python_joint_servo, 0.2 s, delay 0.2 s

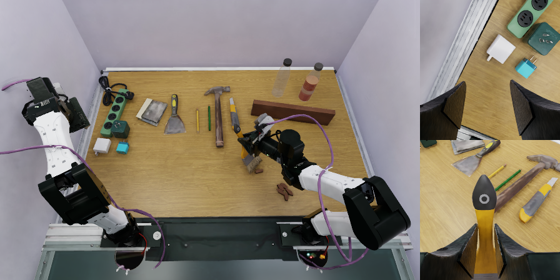R joints 28 74 24 40 -21 -1, 307 -80 143, 66 74 -16, 74 -67 -3, 20. L joints 30 88 84 -52 0 0, 316 491 193, 48 28 -83, 51 -86 0, 57. Camera -163 35 942, 50 0 -87, -1 -100 0
right.servo_j([0.483, 1.296, 0.425, 0.704, -0.363, -0.022])
right.gripper.move(0.020)
left.servo_j([0.520, 1.533, 1.464, -0.906, -0.004, -0.002])
left.gripper.move(0.057)

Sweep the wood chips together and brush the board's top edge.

right.servo_j([0.485, 1.296, 0.448, 0.753, -0.391, -0.024])
right.gripper.move(0.000)
left.gripper.move(0.056)
